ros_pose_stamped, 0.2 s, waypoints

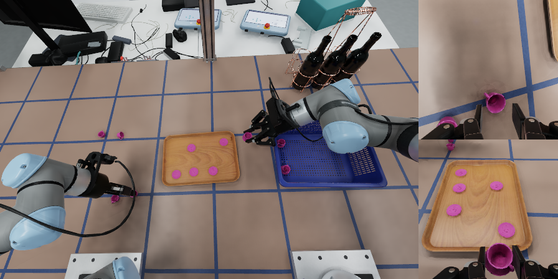R 498 -137 101, -5 72 -69, 100 6 -1, 35. L 316 317 49, -5 -29 -96, -16 -94 30, 39. Camera 225 -13 697, 41 3 -91, -2 -100 -5
right_pose: {position: {x: 0.4983, y: -0.1372, z: 0.1010}, orientation: {x: -0.631, y: -0.670, z: -0.266, w: 0.288}}
right_gripper: {position: 0.0350}
left_pose: {position: {x: 0.3158, y: 0.3168, z: 0.0493}, orientation: {x: 0.985, y: -0.082, z: -0.012, w: 0.149}}
left_gripper: {position: 0.0387}

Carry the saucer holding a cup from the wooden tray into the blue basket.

right_pose: {position: {x: 0.4672, y: -0.2361, z: 0.1591}, orientation: {x: -0.649, y: -0.649, z: -0.278, w: 0.283}}
right_gripper: {position: 0.0255}
left_pose: {position: {x: 0.3157, y: 0.3168, z: 0.0492}, orientation: {x: 0.985, y: -0.082, z: -0.012, w: 0.148}}
left_gripper: {position: 0.0386}
